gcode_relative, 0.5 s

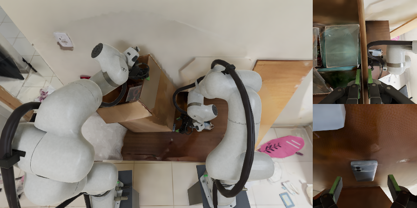R 392 -144 49, 11 58 -81, -98 20 2, 87. L 493 46 496, 20 -52 -83, -20 -85 48, 15. Camera -136 18 1304, 50 -2 -87, -7 -100 -2

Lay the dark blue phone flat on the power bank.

T1 G91 G1 X2.6 Y13.8 Z-4.2 A0.0 B0.0 C0.0 S87.3
T2 G91 G1 X0.0 Y0.0 Z0.0 A0.0 B0.0 C0.0 S0.2
